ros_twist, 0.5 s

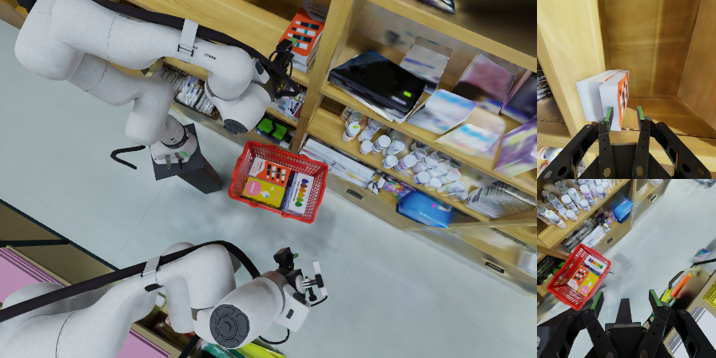R 348 -354 40, 48 0 -88, 1 -100 1, 90. L 519 310 117, 70 70 -15, 11 11 99, 52. Camera 287 -230 782, 6 22 -97, 96 -27 0

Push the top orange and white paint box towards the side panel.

right_twist: {linear: {x: 0.000, y: 0.000, z: 0.000}, angular: {x: 0.00, y: 0.00, z: 0.00}}
right_gripper: {position: 0.091}
left_twist: {linear: {x: 0.018, y: 0.020, z: -0.001}, angular: {x: -0.03, y: 0.03, z: -0.01}}
left_gripper: {position: 0.052}
